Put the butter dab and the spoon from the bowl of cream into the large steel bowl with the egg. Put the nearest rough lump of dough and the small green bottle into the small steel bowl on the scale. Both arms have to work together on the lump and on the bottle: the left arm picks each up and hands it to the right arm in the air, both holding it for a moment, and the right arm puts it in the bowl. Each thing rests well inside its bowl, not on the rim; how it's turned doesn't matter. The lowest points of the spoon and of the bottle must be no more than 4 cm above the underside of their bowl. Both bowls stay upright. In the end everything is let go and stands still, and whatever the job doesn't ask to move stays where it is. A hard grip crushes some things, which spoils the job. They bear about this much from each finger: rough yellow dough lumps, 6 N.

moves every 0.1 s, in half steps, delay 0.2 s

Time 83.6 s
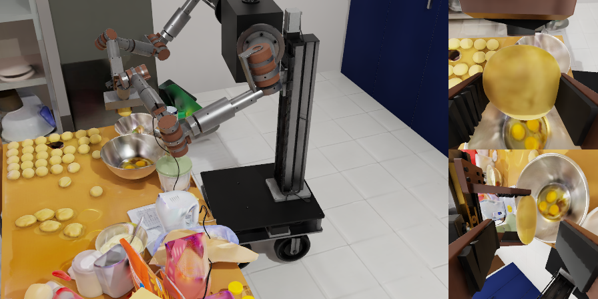C534 R396751711521564426481577561050e427743813 L398758704481576562596500529055e458713597 E518554

R506512490
R505510491
R505508491500500500493
R505508491500500500493
R503508490
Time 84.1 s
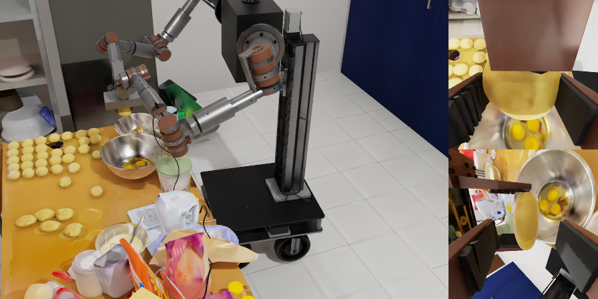C534 R398754709522564426481577561048e429744812 L398758704481576562596500529055e458713597 E518554

R502508492
R504506493500500500495
R504506493499500502495
R503506495
R503506495
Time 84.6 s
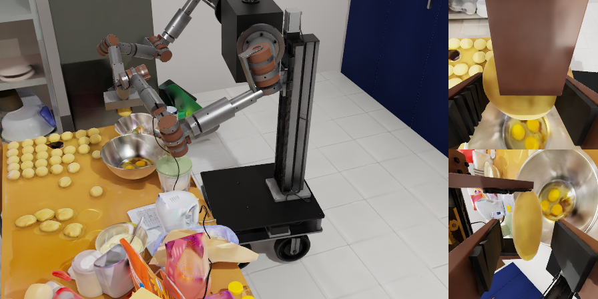C534 R399755707521564426481577561042e430744811 L398758704481576562596500529055e458713597 E518554

R501504494
R500504496
R502504497
R502502497500500500495
R502502497500500500495
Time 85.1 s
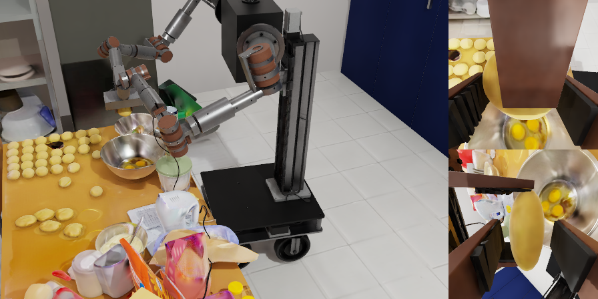C534 R399757705521564426481577561041e431745810 L398758704481576562596500529055e458713597 E518554

R502502497
R502504497
R500504496
R501504498
R501502498
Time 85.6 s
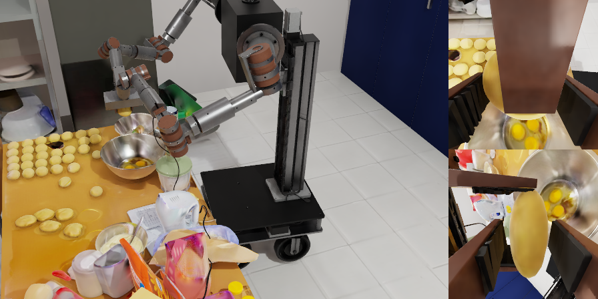C534 R399757704521564426481577561037e431745810 L398758704481576562596500529055e458713597 E518554

R502502497
R502504497
R500504496
R502502497
R501500498500498500479
